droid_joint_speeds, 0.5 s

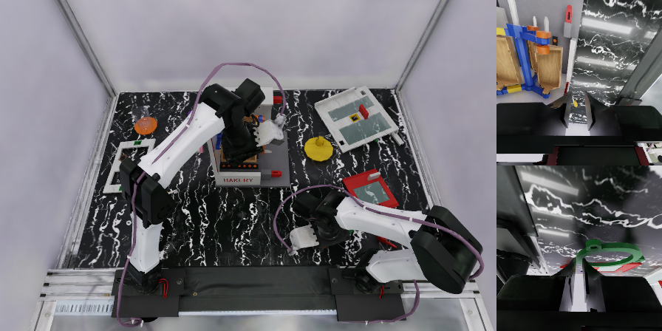R joints 48 74 34 -57 9 -57, 126 -251 38, 5 -21 -98, 96 27 -1, 12. L joints -41 115 121 -85 9 39, 293 53 210, 5 -25 -97, -99 -16 -1, 26. Camera -183 11 959, 52 1 -86, 0 -100 -1

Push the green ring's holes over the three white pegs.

[-0.17, 0.06, 0.14, 0.23, -0.30, -0.05, 1.00, -0.04, -0.35, -0.31, 0.01, -0.09, -0.25, 0.70]
